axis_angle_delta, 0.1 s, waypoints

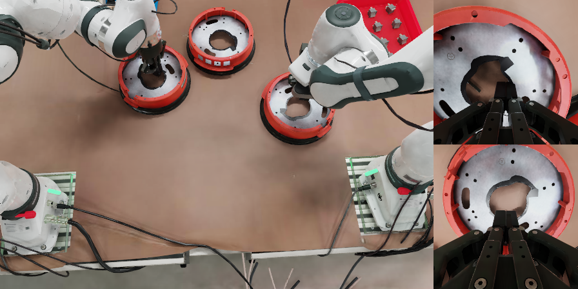R 245 -285 105, 0 -1 -100, 18 98 -1, 0. L 404 165 35, 1 -1 -100, 86 -50 1, 0. Camera -249 8 1085, 34 -2 -94, -7 -100 0

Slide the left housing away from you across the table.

right position: -0.1 0.5 0.2; rotation: 0.96 0.04 -0.28 0.8
left position: -0.8 0.6 -1.1; rotation: 0.87 0.05 -0.48 1.0; gripper: 0.0
